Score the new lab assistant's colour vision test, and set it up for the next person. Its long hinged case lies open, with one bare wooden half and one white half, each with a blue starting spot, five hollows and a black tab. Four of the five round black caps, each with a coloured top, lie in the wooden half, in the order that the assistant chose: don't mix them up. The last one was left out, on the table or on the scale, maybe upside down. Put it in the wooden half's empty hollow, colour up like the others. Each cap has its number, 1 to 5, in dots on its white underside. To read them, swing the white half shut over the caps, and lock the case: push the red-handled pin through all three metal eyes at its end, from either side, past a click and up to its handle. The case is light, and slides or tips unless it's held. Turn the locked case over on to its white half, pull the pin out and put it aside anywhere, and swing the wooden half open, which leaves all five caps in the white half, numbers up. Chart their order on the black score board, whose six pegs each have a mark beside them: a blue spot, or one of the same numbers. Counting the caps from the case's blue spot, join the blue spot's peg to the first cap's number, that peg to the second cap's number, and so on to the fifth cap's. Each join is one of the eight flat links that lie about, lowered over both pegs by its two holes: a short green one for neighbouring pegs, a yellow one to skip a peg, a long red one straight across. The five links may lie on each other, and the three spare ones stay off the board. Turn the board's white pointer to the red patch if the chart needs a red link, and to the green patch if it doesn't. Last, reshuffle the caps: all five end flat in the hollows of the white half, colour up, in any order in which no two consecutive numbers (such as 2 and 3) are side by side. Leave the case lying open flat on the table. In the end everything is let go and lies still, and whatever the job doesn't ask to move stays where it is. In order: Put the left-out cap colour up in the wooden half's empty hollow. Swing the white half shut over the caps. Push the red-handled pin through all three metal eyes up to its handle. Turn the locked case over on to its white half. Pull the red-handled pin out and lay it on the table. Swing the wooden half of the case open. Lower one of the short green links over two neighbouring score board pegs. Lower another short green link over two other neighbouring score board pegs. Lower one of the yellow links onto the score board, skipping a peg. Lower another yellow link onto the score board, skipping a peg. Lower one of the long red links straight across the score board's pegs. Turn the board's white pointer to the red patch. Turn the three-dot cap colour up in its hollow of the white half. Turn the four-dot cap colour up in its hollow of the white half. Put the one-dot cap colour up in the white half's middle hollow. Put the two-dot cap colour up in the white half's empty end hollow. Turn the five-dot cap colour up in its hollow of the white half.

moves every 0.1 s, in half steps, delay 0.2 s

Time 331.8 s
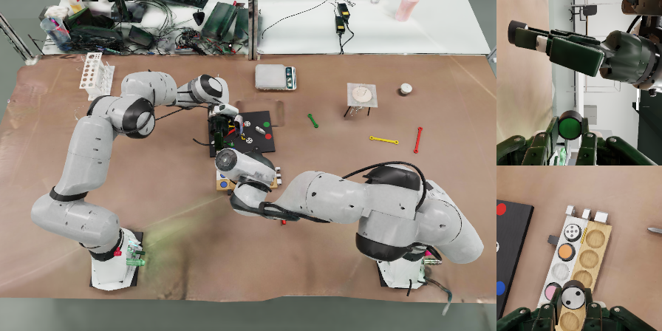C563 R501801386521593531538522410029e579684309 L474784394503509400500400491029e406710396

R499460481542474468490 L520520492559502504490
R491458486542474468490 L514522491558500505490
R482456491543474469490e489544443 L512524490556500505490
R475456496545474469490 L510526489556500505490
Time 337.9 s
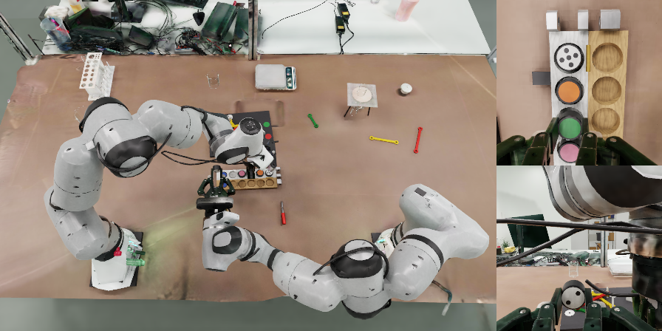C563 R471782386497499600600499503029e571725280 L503818399500600500504500400029e421676357

L502496501
L500494500
L499496497
L499496497
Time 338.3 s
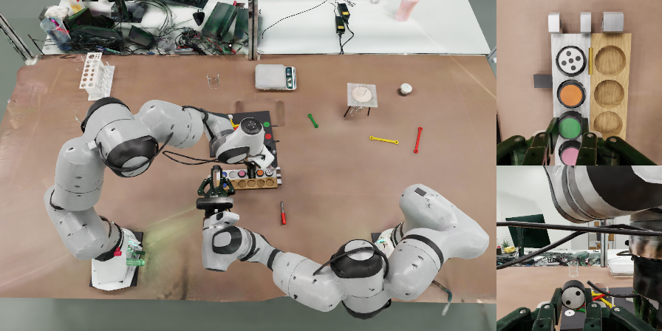C563 R471782386497499600600499503029e571725280 L504818400500600500504500400029e422676357

L499496497
L498496499
L498496499
L498496499
L498496499
R501500498 L498498499
L498500499
L500502500
L500504500
L500504500500500500527
L500504500500500500526
L500504500500500500526
L500504500500500500519
L497506501500500500507
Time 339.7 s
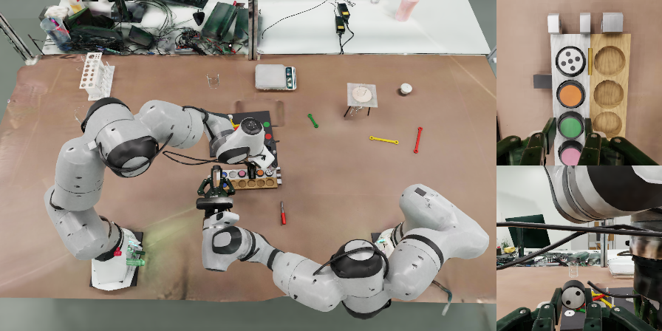C563 R471782386497499600600499503029e571725280 L504818400500600500504500400042e422676357

L497506501
L497506501
L498506499
L498506499
L498504499
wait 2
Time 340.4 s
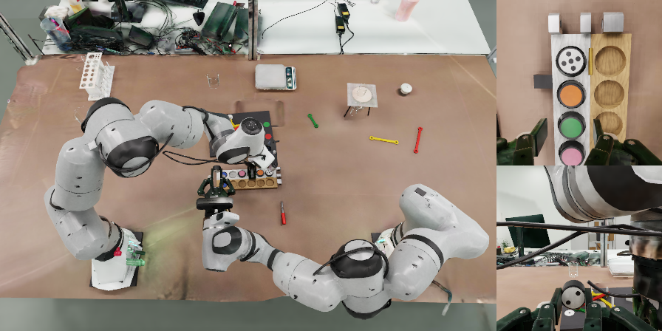C563 R471782386497499600600499503029e571725280 L504818400500600501504501400055e422676357

R502500470 L500492500
R502500440 L500482500
R503500411 L500472500
R506500397 L500446500498500499500
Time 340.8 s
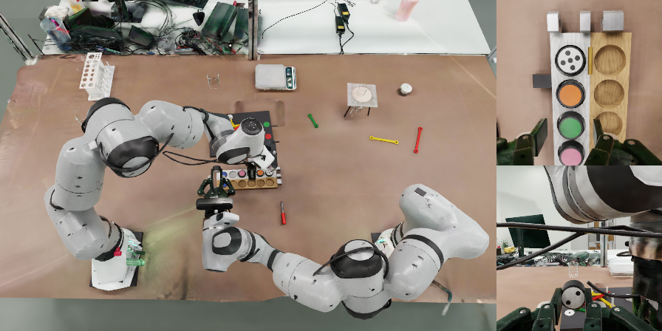C563 R471782385497499600600499503029e571725279 L504819400500600500504500400055e422677357

R510500395 L497422501496500500500
R511500397494502499490 L494402499493500501500
R510502433494504499490 L493416496491500500500
R509502466492504498490 L481430493476502499500
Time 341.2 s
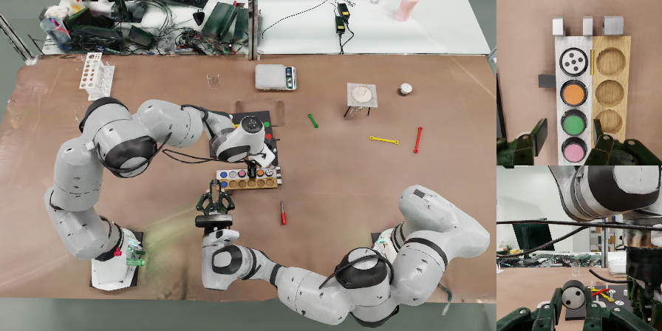C563 R470782370496496600600500504029e574725274 L504814401499600501504501400055e421675356

R508502493493504496490 L472444490459502497500
R508502506493504496490 L465454493446502495500
R508502506493504496490 L466458500440502494500
R508502506493504496490 L470458500438502493500
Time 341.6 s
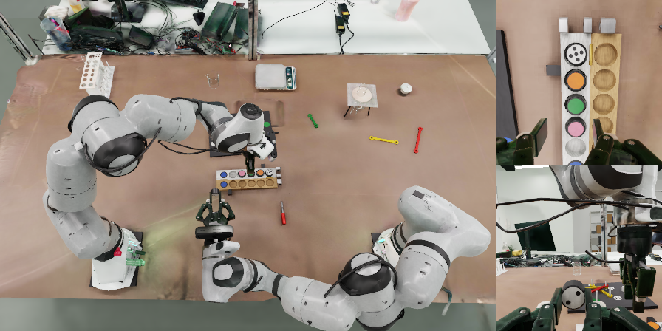C563 R470782362495496600600501505029e576725272 L501805401498600492505492400055e416672356

R507502504493504496490 L480460499438502490500
R504500502493502496490 L489464494437502487500
R503498499495502497490 L497466494437502487500
L498466495435502486500
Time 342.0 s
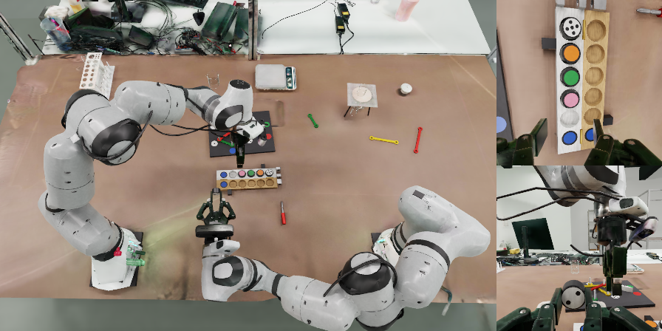C563 R471782363497497600600500503029e576725272 L491800403497594466506467406055e411673363

L501464498435502486500
L502462501436500485500
R502504501 L503460504435500482500
R504504502 L503458504435500482500
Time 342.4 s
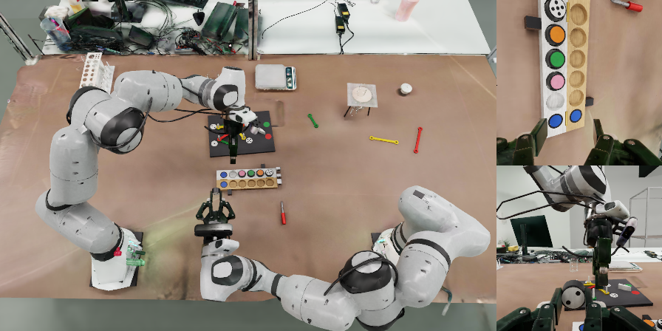C563 R471782363498499600600500502029e576724272 L484797404496581442507442419055e410680372

R502504501 L503454506436498480500
R502504501 L504452509436498480500
L503450511436496480500
L502450514436496480500
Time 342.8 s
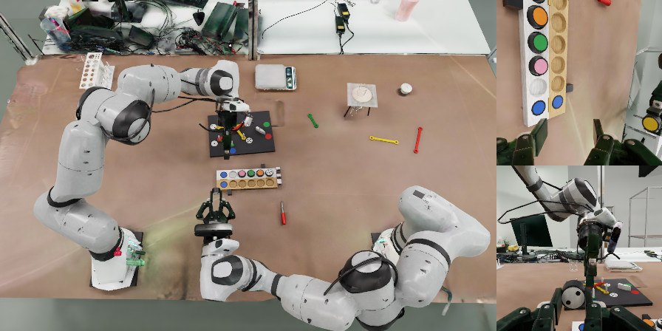C563 R471782363498500600600499502029e576724272 L479793404496562421508422438055e410691383

L501450516437496478500
L499448520437494478500
L498448521436492480500
L499448502439492482500
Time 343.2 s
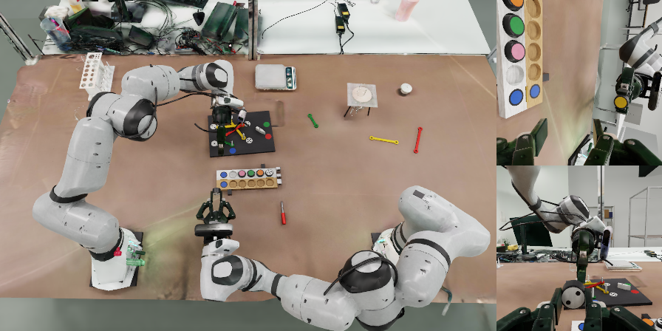C563 R471782363498500600600499502029e576724272 L473789405496537407508408463055e409706392

L502450488444492482500
L507454481456492481500
L514454478471492483500
L518454478481492484500
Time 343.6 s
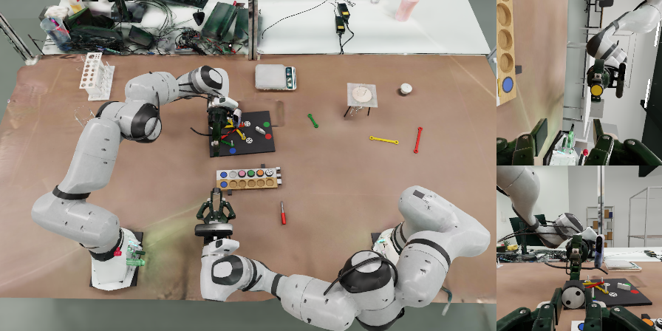C563 R471782363498500600600499502029e576724272 L469787404498511401507401489055e408720398

L520452479488492485500
L518452478488492485500
L516454477490490486500
L516456477491490486500
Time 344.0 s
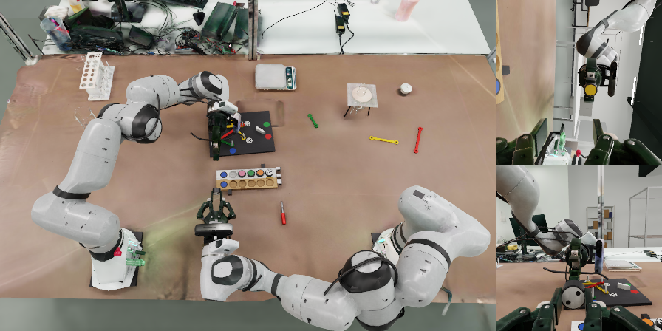C563 R471782363498500600600499502029e576724272 L469787401497504400506400495055e407723398

L517458475492490485500
L516458477492490485500
L518458482493488483500
L517458489493488483500
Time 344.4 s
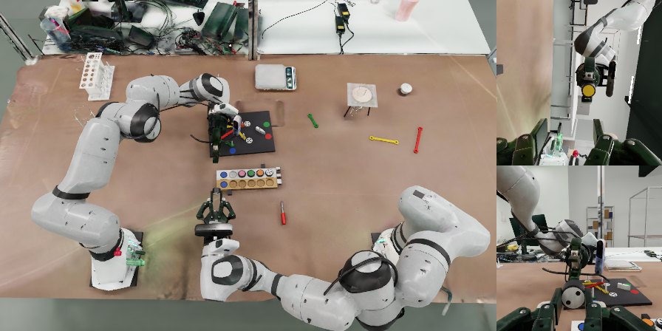C563 R471782363498500600600499502029e576724272 L469786398497503400507400497055e407721398

L517460493493488483500
L517460498493488483500
L517462498494488481500
L519462499494488481500
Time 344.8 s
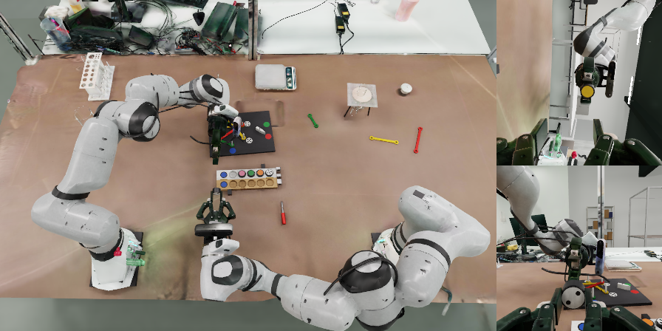C563 R471782363498500600600499502029e576724272 L469786396497503400508400497055e407718398

L513468498494492486500
L506478497496494491500
L504488497
L504498497
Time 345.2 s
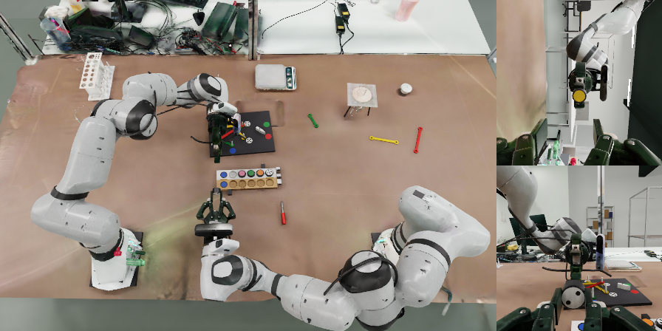C563 R471782363498500600600499502029e576724272 L471782396501501400502400499055e405716398

L503502499
L503504499
L502504501
L501504503
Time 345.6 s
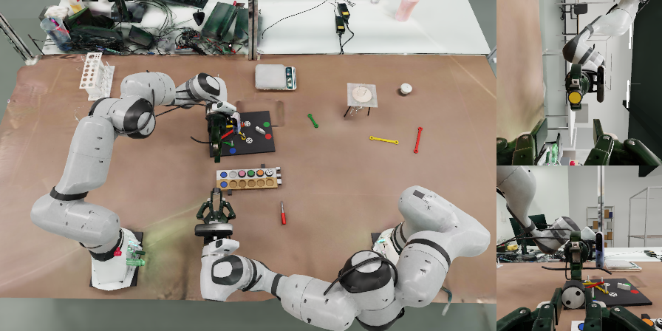C563 R471782363498500600600499502029e576724272 L471781396502500400500400500055e404715398

L501504503
L501504503
L501504503
L501504503
L501504503
L501504494
L501504485
L502504470
L503502456
L502498445
L497492440
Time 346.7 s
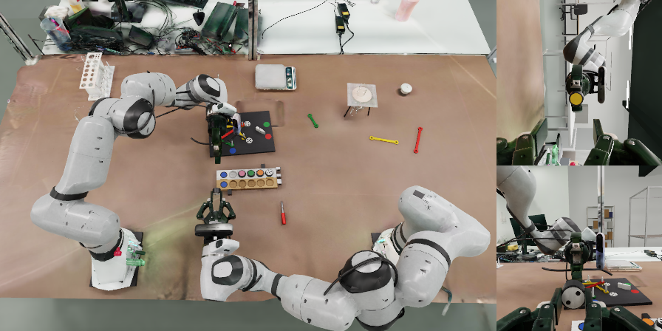C563 R471782363498500600600499502029e576724272 L471782394503499400500400501055e404714398

L497488437
L494486438
L494486438
L492486437
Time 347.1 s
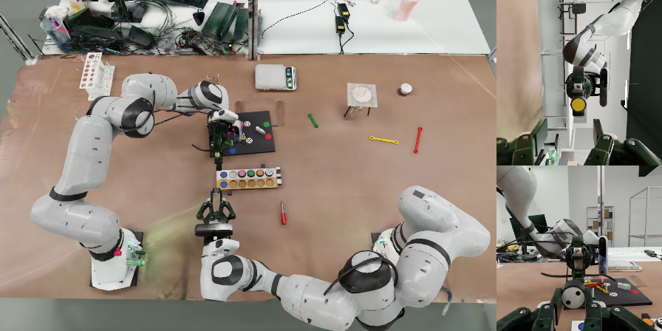C563 R471782363498500600600499502029e576724272 L472783387502498400500400502055e405711396

L492488437
L492488437
L494488438
L494490438
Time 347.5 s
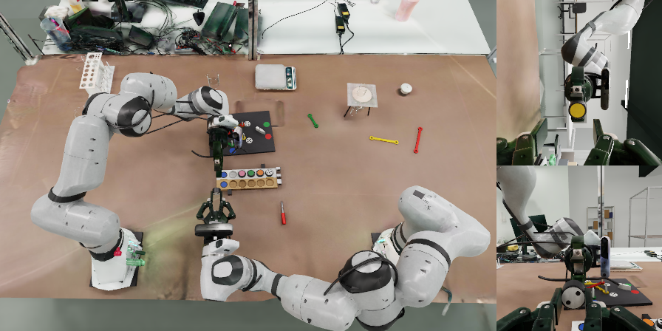C563 R471782363498499600600499502029e576724272 L472782380502499400500400501055e404705394

L494490452
L494490459
L494490463
L495490470
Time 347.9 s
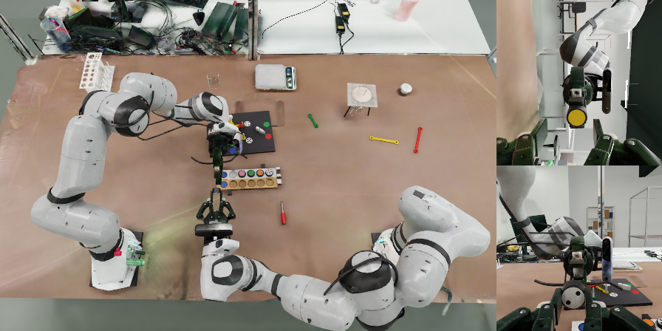C563 R471782363498499600600499502029e576724272 L472782373502498400500400502055e404701393

L495490470
L495490470
L496490473
L496490473
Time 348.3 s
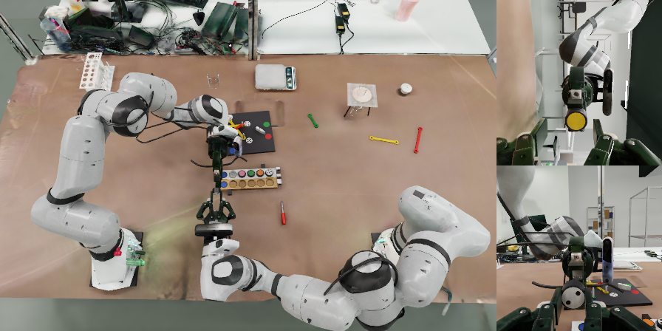C563 R471782363498499600600499502029e576724272 L472782370502498400501400502055e404699392

L496490473
L496490473
L496490478
L496490482
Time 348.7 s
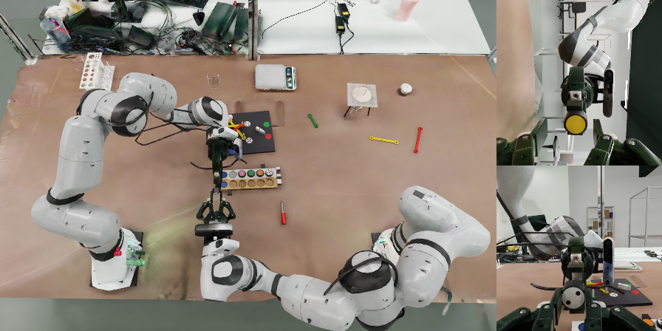C563 R471782363498499600600499502029e576724272 L472782368502498400501400502055e404698391

L496492487
L498492487
L497492489
L497494492
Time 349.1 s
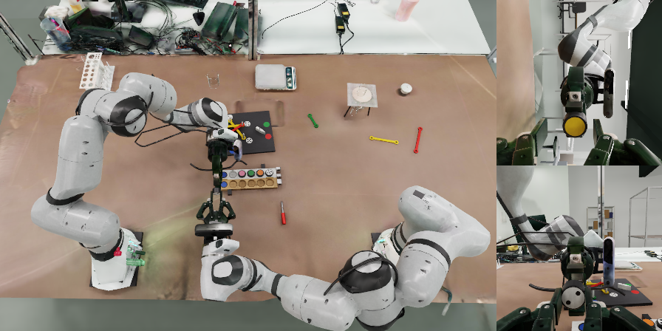C563 R471782363498499600600499502029e576724272 L472782366502498400501400502055e404697390

L498496495
hold
L500504500
L500504500
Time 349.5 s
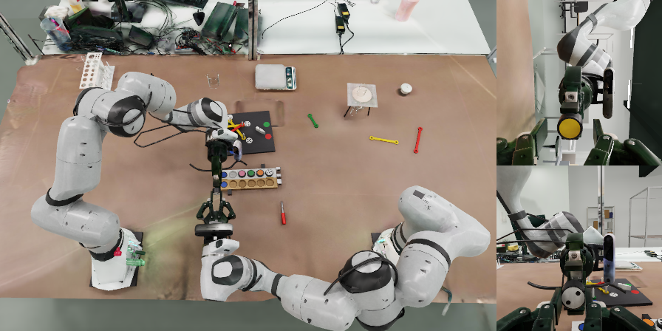C563 R471782363498499600600499502029e576724272 L472781365502500400500400500055e404694389

L500504500
hold
L502502501500502500460
L502502501500502500460
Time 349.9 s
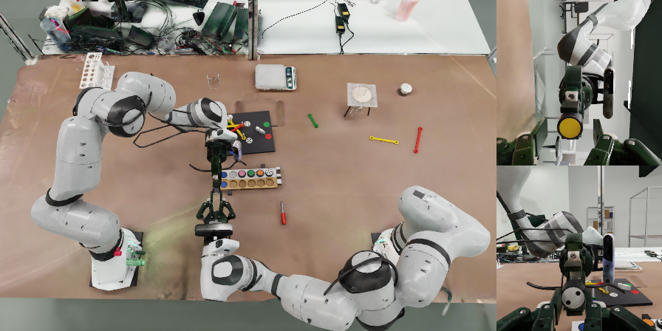C563 R471782363498499600600499502029e576724272 L472781364502500400500400500055e404694389

L502502501500502500460
L501502503500500500461
L501502503500500500471
L501502503500500500471
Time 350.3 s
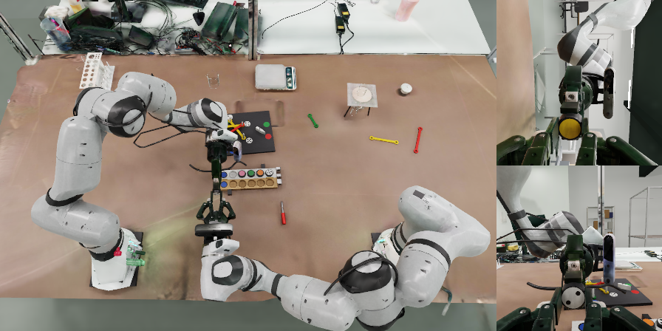C563 R471782363498499600600499502029e576724272 L472781364502500400500400500029e404694388

L501502503500500500471
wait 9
R501500498500500500527
R501500498500500500527
R501500498500498500527 L500502518
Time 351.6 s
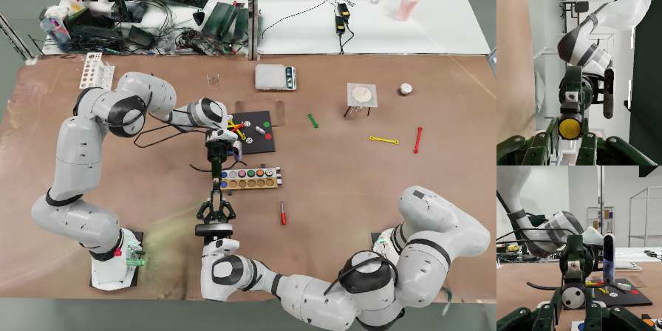C563 R472782363498499600600499502029e576724272 L472781364502500400500400500029e404694388

R499500497500498500521 L499500533
R501500498500500500508 L501508546513502500490
L502512553526502502490
L502518548539504502490
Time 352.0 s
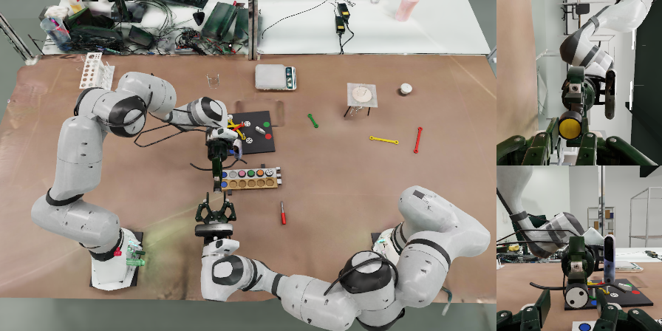C563 R471782363497499600600499503056e576724272 L473782367503502400500400498029e404695389

L502524539549506505490
L500522530557506507490
L497520523561508509490
L493518519561506509490
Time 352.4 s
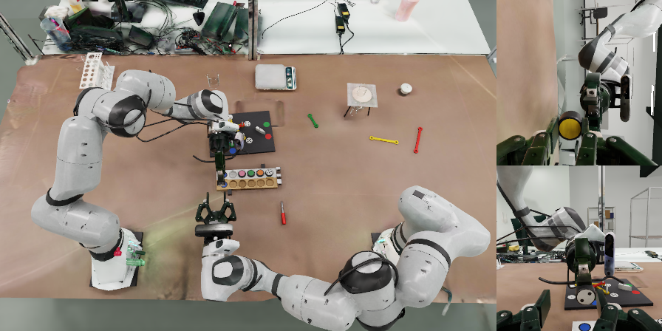C563 R471782363497499600600499503056e576724272 L476787375506517402499402483029e404693388

L487518516561506509490
L483520516561504509490
L480522517560502511490
L480524517560502511490
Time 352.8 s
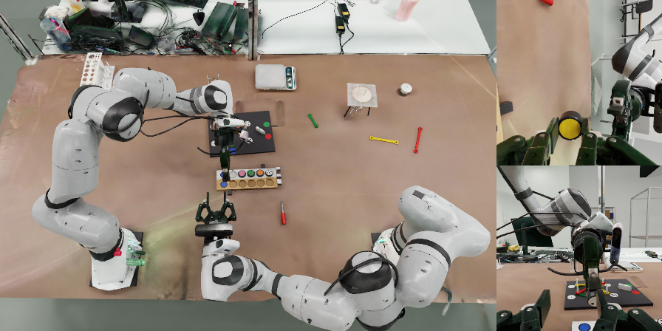C563 R471782363497499600600499503056e576724272 L480791381505544410499410456029e406685381

L478524516560502511490
L477524518560502511490
L479522518560502511490
L478520520560502511490
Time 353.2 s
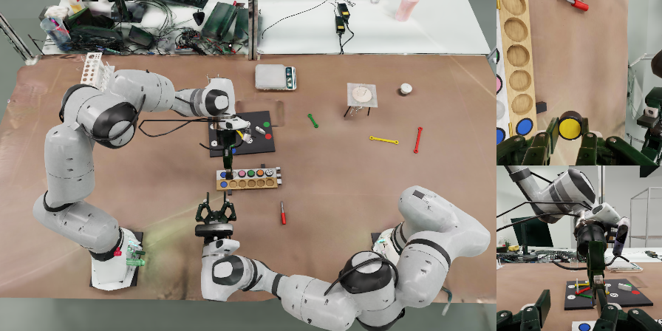C563 R471782363497499600600499503056e576724272 L483796386505568426500426432029e406677373

L478520520561500509490
L479518523559500508490
L477518522559500508490
R500500530 L478518525559500508490
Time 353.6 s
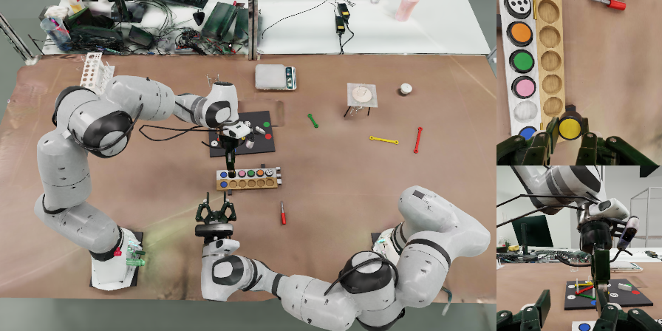C563 R471782363497499600600499503056e576724272 L485801391504586449502448414029e406671364

R500500556 L481516524559500508490
R498500555 L477506513542500506490
R491506565 L478506511537500506490
R487506563 L476508515536500505490
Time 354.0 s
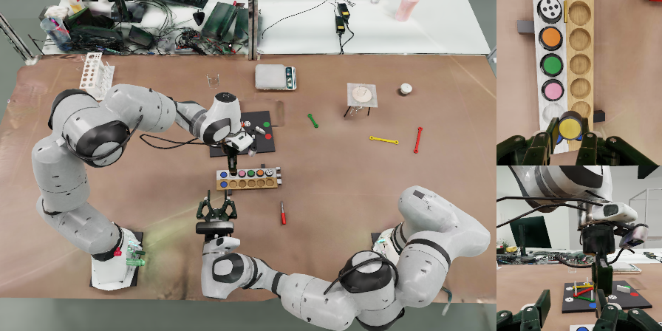C563 R473781366499499600600499501056e576724273 L486806395503597474503474404029e406668358

R486506562 L479510518536498505490
R484506548 L480506508529498506490
R484506530 L479508501521500504490
R484506514500494500500 L480510499514500503490
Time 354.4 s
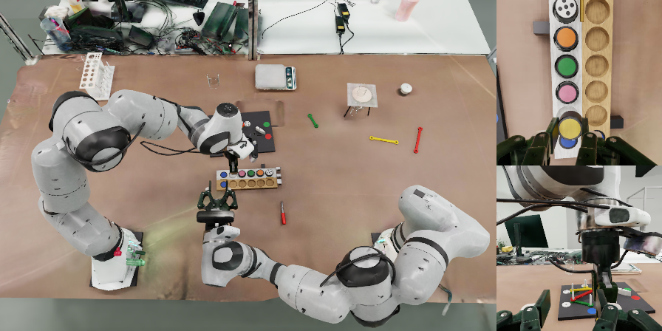C563 R473781375500500600600500500056e574723275 L486809398501599490504490401029e408667355

R483504507500494500500 L479514501512500502490
R484504505501494498500 L481516501510500503490
R488502505 L485518499510500503490
R492504507 L488520498508500502490
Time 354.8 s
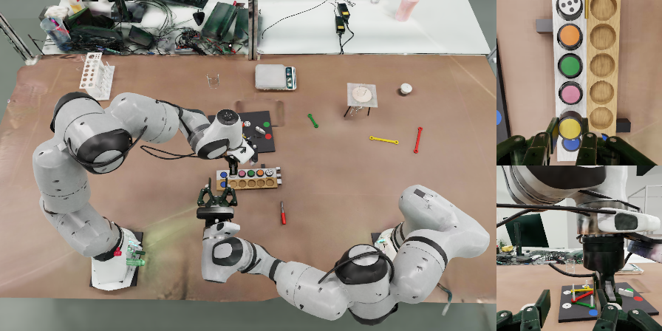C563 R472782377499500600600500501056e573723276 L486811399501600496504496400029e409667354

R495504506 L488522496508500502490
R497504505 L488520498507500504490
L488514498507500504490
L488506496505500503490
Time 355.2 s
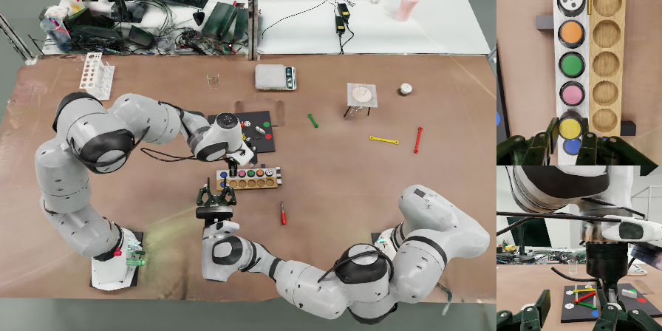C563 R471782378497500600600499503056e573723277 L486814399501600498504498400029e410668355

L490500497
L490498497
L490498497
L490498497
